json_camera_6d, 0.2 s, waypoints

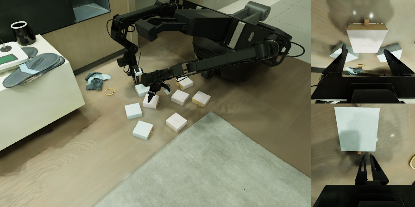R -135 -152 1387, 14 87 47, -92 29 -27, 14. L -31 -50 1264, -25 61 75, -25 71 -66, 100. Camera 948, 0 -69 -73
{"right": {"position": [-0.135, -0.152, 1.387], "rotation": [0.371, 0.394, -0.841, -0.918, 0.292, -0.269], "gripper": 0.014}, "left": {"position": [-0.031, -0.050, 1.264], "rotation": [0.935, 0.354, 0.024, -0.251, 0.707, -0.661], "gripper": 0.100}}

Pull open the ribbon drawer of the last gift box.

{"right": {"position": [-0.135, -0.152, 1.388], "rotation": [0.369, 0.390, -0.843, -0.918, 0.295, -0.265], "gripper": 0.013}, "left": {"position": [-0.029, -0.050, 1.263], "rotation": [0.936, 0.352, 0.029, -0.245, 0.705, -0.665], "gripper": 0.101}}
